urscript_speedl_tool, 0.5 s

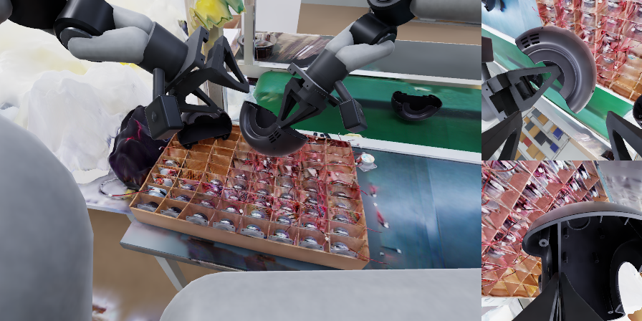R 74 270 358, -59 79 -16, -66 -59 -46, 2. L -25 200 332, 71 68 19, -71 65 28, 73. Base. Camera 459, -1 72 70, 100 1 0

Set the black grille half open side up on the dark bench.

speedl(in_tool([0.110, -0.151, -0.042, 0.43, 0.03, 0.09]), a=5) # right
rq_move(255) # right
speedl(in_tool([0.001, 0.001, -0.001, 0.00, 0.00, 0.00]), a=5) # left
rq_move(44) # left
set_base([0.000, 0.000, 0.005])
